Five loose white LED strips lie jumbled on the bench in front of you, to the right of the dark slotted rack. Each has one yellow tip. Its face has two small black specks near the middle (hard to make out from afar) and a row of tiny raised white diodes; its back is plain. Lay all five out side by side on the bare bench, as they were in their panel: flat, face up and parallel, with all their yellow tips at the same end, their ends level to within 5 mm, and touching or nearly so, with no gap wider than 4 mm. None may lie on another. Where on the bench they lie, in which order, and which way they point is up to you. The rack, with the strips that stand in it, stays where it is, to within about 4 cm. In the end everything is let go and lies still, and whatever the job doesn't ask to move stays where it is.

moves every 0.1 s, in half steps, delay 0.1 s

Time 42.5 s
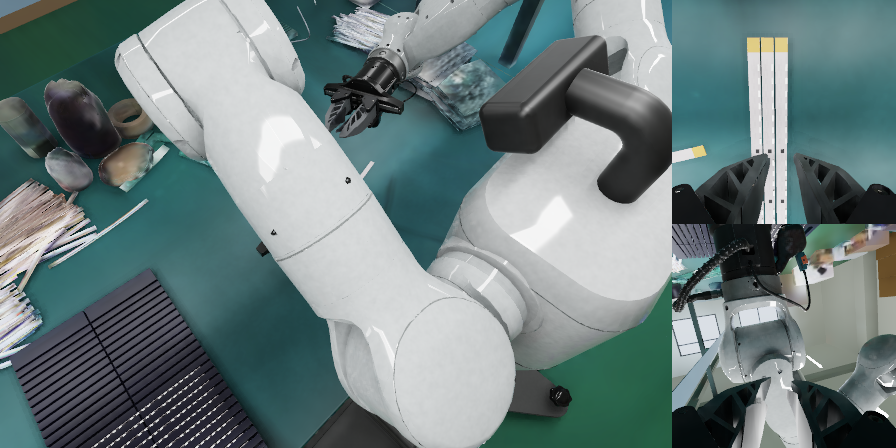C559 R496627369448500414584480449018e584573412 L479694348500600500430500429018e477555316

R425496502491524481500e466480492
R410506504489530472500e457474487
R400520505490534464500e447470482
R400540508491536457500e440468478
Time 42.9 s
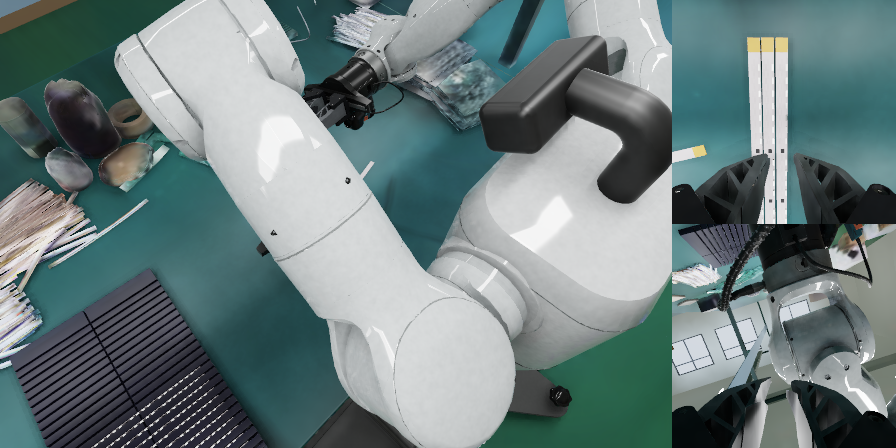C559 R478628371430505428564460435018e577569410 L479694348500600500430500429018e477555316

R409558508493538450500e438464472
R424582508498540443500e434462465
R447602509501540438500e432462459
R477618510504538432500e432462453
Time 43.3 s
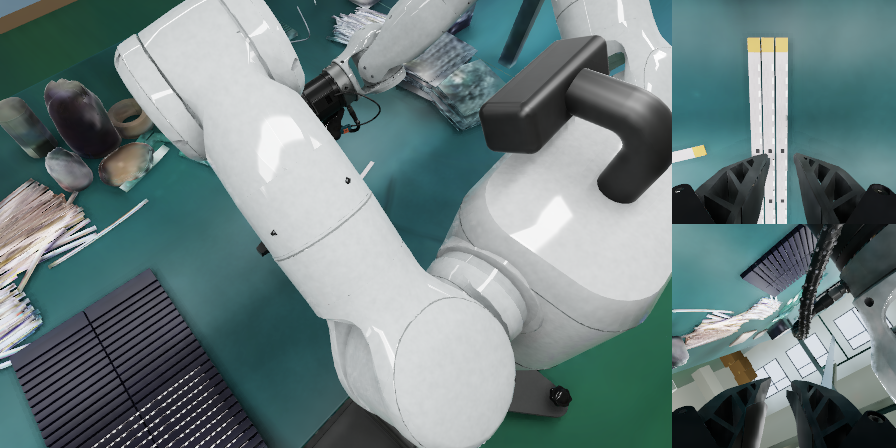C559 R461645375419534452520440423018e564562403 L479694348500600500430500429018e477555316

R511626509509536428500e434464446
R543626510513534427500e438466442
R573618510516530427500e441468440
R597604510517526429500e446472438
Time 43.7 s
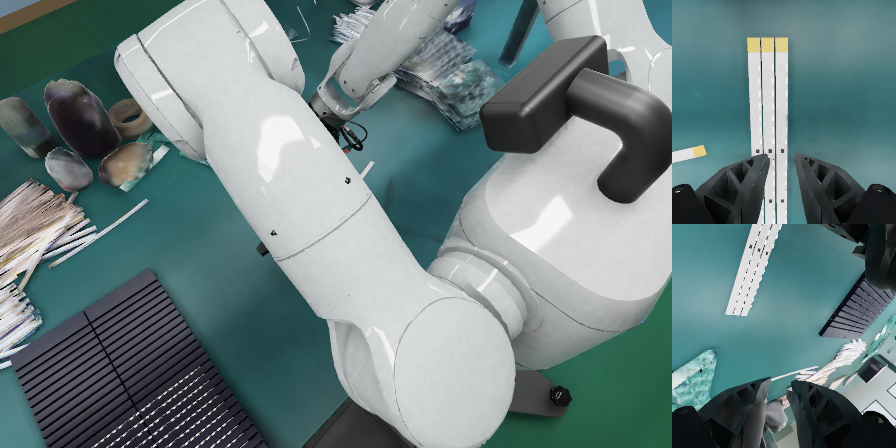C559 R469671379439576477467449421018e552556393 L479694348500600500430500429018e477555316

R610584510518522433500e451476439
R617564509518518439500e458480441
R616546507518516444500e464484444
R604530507516512451500e471488451
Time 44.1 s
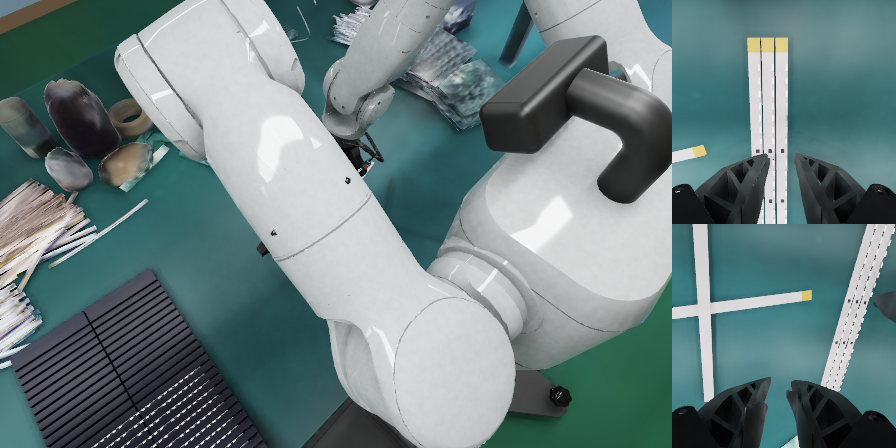C559 R493685381477597494437481425018e544552382 L479694348500600500430500429018e477555316

R586516504511508461500e477492459
R563506505509506471500e484494469
R538502504507504483500e491496481
R514500501503502495500e496498493
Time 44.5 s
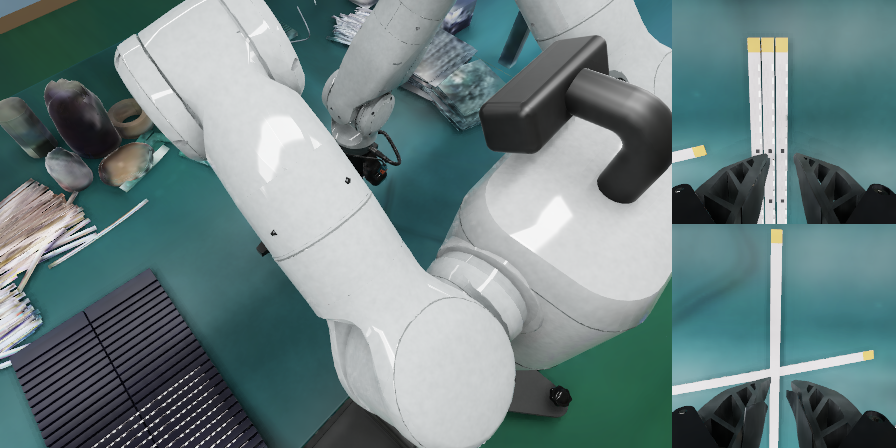C559 R506688381498600500431499427018e540550375 L479694348500600500430500429018e477555316

R504500502
hold
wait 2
R500512503
R500524503
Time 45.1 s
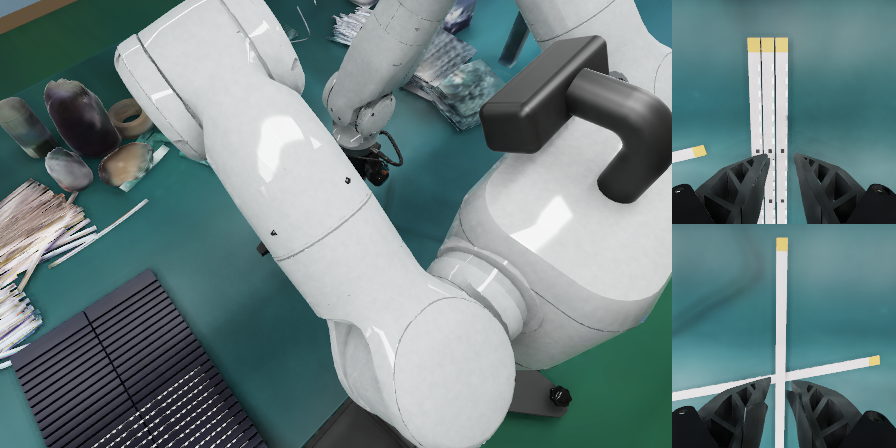C559 R507688382499600501431500428018e539551375 L479694348500600500430500429018e477555316

R500532500
R500532500
R500532500
R500530500
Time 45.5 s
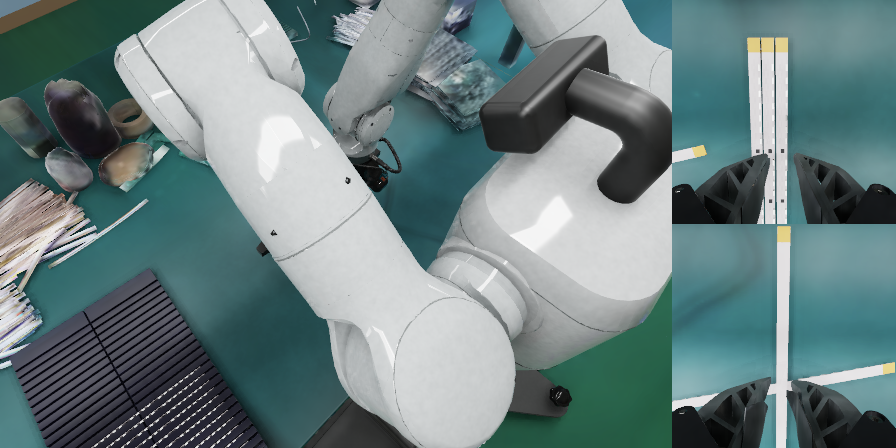C559 R507694382499600501431500428018e537555376 L479694348500600500430500429018e477555316

R499526498
R499524498
R499522498e498522515
R500514500e500514516
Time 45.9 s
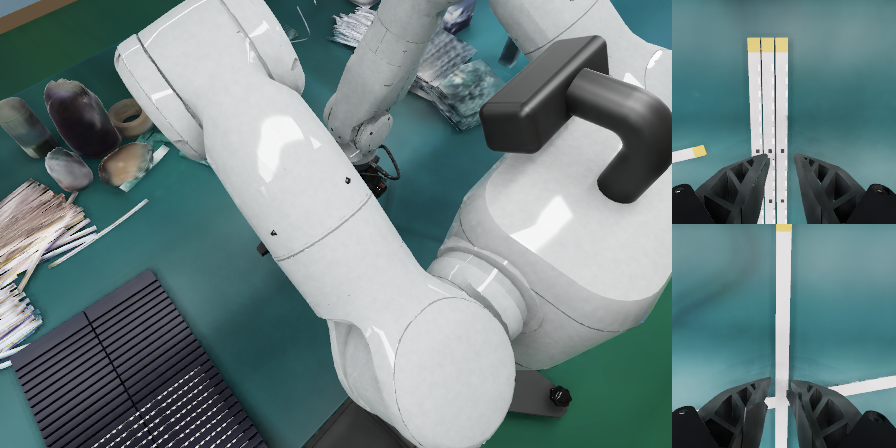C559 R507699382499600501431501428018e535559378 L479694348500600500430500429018e477555316

R497508497
R496508498
R497506500
R497504500
